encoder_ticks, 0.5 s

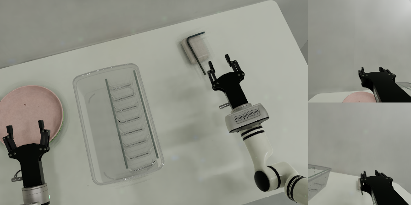R joints 6 108 43 49 -114 -56 -28, 473 -291 141, 100 0 1, 0 -98 18, 43. L joints -19 -118 -17 -19 102 88 0, 446 233 199, 94 -16 29, -17 -99 2, 67. Camera 116 27 1022, 33 -12 -94, -33 -94 0
2117,3281,2535,2604,747,1410,1726,43,1827,700,1855,1836,3207,3053,2047,67

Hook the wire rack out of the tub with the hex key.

2024,3394,2724,2813,981,1712,1075,42,1827,700,1855,1836,3207,3053,2047,67
